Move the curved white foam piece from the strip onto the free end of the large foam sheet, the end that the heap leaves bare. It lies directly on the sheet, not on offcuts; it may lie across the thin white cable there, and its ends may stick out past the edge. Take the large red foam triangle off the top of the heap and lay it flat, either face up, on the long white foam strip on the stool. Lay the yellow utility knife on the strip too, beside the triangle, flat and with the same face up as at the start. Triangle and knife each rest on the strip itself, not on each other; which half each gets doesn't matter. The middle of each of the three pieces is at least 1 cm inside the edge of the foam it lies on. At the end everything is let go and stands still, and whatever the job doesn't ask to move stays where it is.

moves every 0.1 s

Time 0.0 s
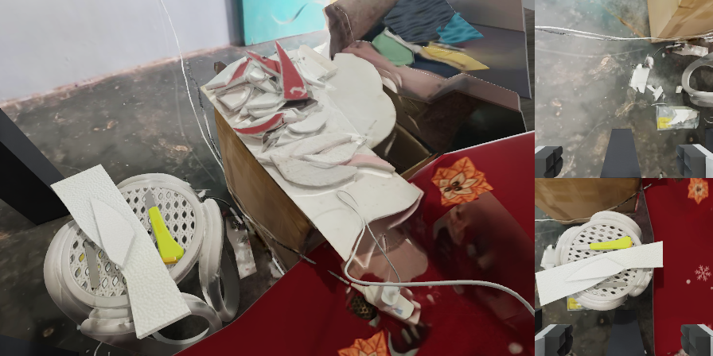C551 R422545288499600501543501410078e319458239 L351546440498600499542499409079e247459394

R501508503500492500500
R501516506501484500500
R502525508501478500500
R501532510501475500500
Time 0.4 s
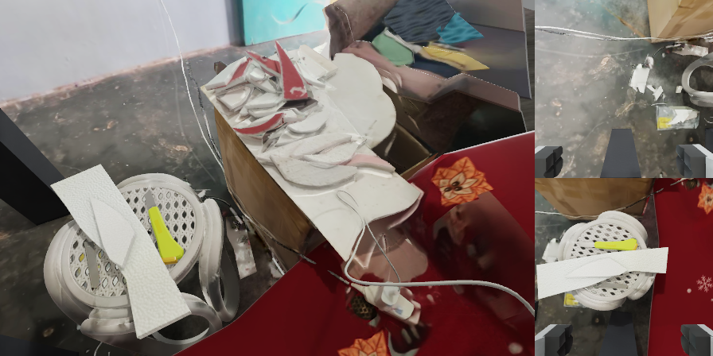C551 R423548290500600502555501417078e320458239 L351546440498600499542499409079e247459394

R501536511501473500500
R502536510501473500500
R503535510500472500500
R503534509500472500500
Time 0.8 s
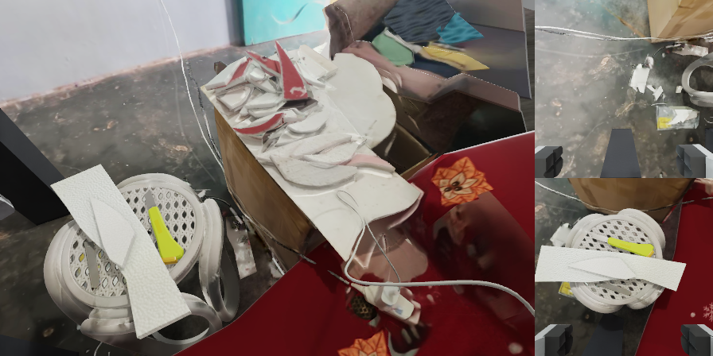C551 R423556293500600504575503434078e327456239 L351546440498600499542499409079e247459394

R503533509500472500500
R503534509500473500500
R503534509500473500500
R502534509500472499500
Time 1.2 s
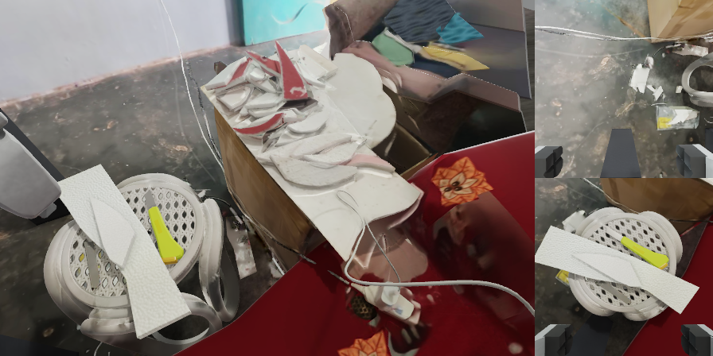C551 R423563295499600505589503454078e334454241 L351546440498600499542499409079e247459394

R502534509500472499500
R502534509500472499500
R502534509500473499500
R502534509500473500500
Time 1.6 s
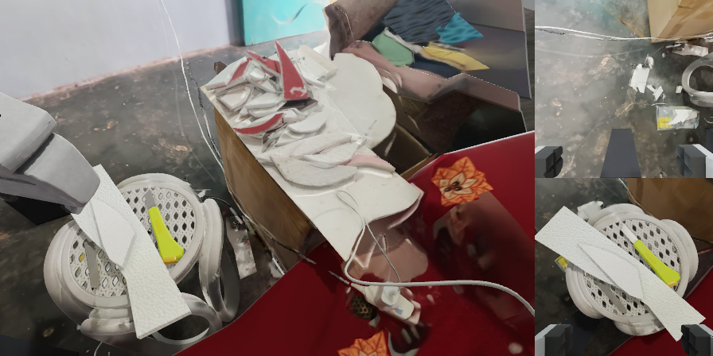C551 R424572299499600506599502483078e344453245 L351546440498600499542499409079e247459394

R502535509500473500500
R502535509500473500500
R502534510501473500500
R502534511501473500500
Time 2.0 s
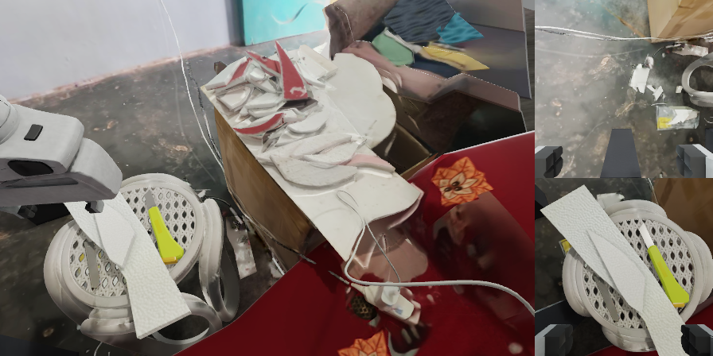C551 R424581301498600507599501511078e352453251 L351546440498600499542499409079e247459394

R503533512501474500500
R504533512501474500500
R505532512500475500500
R506529510500478500500
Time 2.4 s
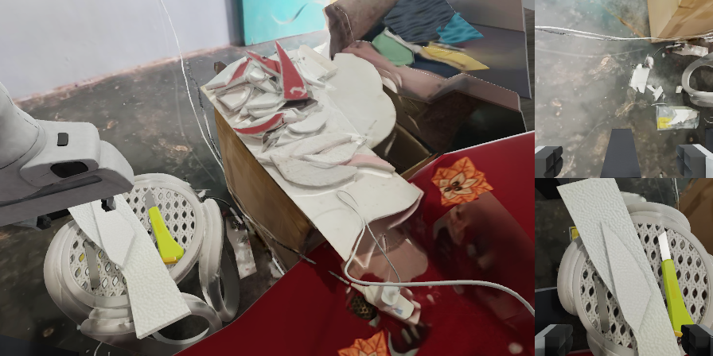C551 R424589304496600508593501537078e359453258 L351546440498600499542499409079e247459394

R506526509499482500500
R505519506499488500500
R505516505500490500500
R504514505500491500500
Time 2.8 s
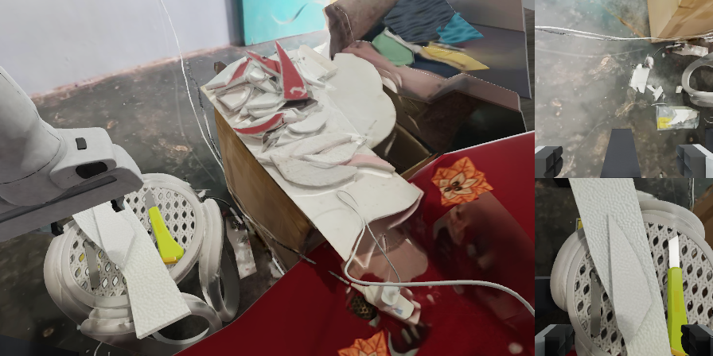C551 R425594305495600507587501549078e364455264 L351546440498600499542499409079e247459394

R503513506501490499500
R502514506500490499500
R501515507500490499500
R501515507500491500500
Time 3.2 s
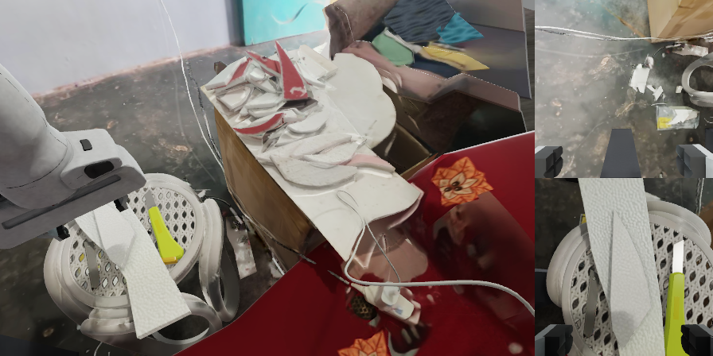C551 R425595305495600507583500556078e365456266 L351546440498600499542499409079e247459394

R501513506500494500500
R502510504499497500500
R502508503
R502506503
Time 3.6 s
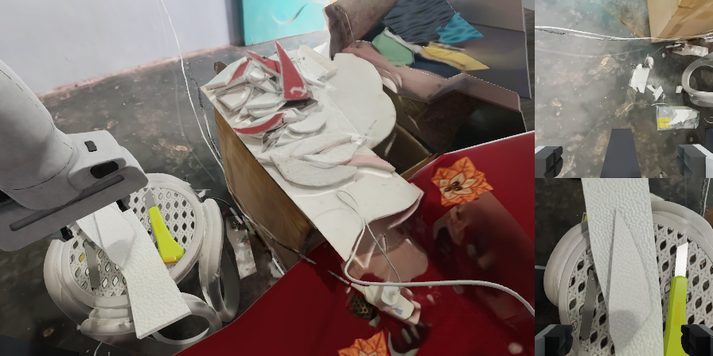C551 R426597306494600507580500560078e367456269 L351546440498600499542499409079e247459394

R501505503
R501505503
R500505502
R500505502
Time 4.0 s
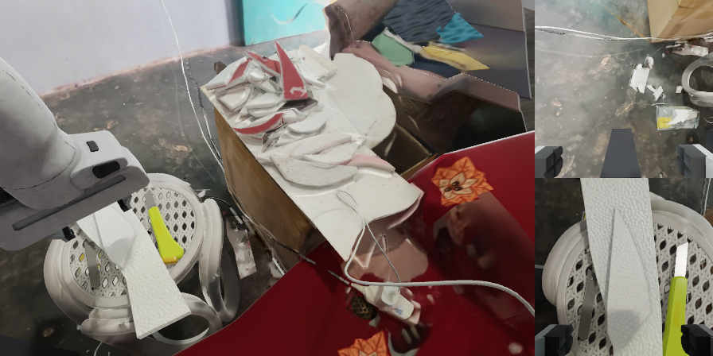C551 R426598307495600506580500560078e368457270 L351546440498600499542499409079e247459394

R500503501
hold
hold
hold
